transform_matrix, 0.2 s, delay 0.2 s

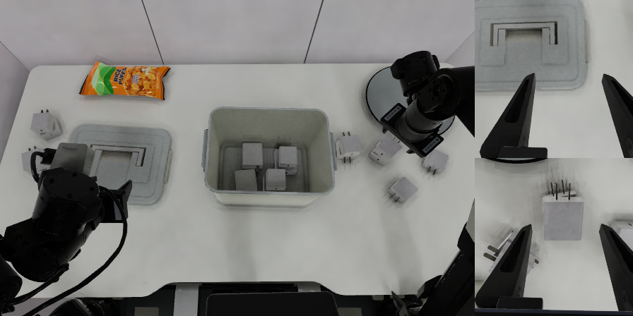R 364 -322 89, 17 -20 -96, -76 -65 1, 61. L 236 249 174, 71 -4 -71, -7 -100 0, 61. Camera 77 27 673, 38 0 -92, 0 -100 0
right matrix: 0.626 -0.762 0.166 0.364 -0.734 -0.647 -0.205 -0.322 0.263 0.007 -0.965 0.089; gripper: 0.061
left matrix: 0.704 -0.067 0.707 0.236 -0.050 -0.998 -0.045 0.249 0.709 -0.004 -0.705 0.174; gripper: 0.061

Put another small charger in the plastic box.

right matrix: 0.619 -0.767 0.171 0.370 -0.738 -0.642 -0.208 -0.325 0.269 0.002 -0.963 0.054; gripper: 0.058
left matrix: 0.704 -0.067 0.707 0.237 -0.050 -0.998 -0.045 0.249 0.709 -0.004 -0.705 0.174; gripper: 0.062
